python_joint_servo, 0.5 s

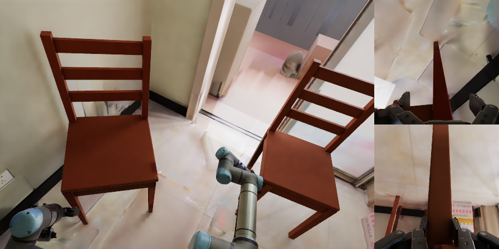R joints 70 -72 80 -87 -149 99, 525 -598 360, -38 -77 -51, 91 -40 -7, 37. L joints 72 -126 113 -105 -83 -16, 379 353 409, 47 -2 -88, 1 100 -2, 87. Camera -10 8 1447, 66 -15 -74, -5 -99 16
right.servo_j([1.226, -1.253, 1.388, -1.524, -2.605, 1.726])
right.gripper.move(0.037)
left.servo_j([1.252, -2.194, 1.965, -1.827, -1.453, -0.271])
left.gripper.move(0.087)

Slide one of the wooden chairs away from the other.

right.servo_j([1.199, -1.323, 1.501, -1.692, -2.621, 1.588])
right.gripper.move(0.000)
left.gripper.move(0.088)
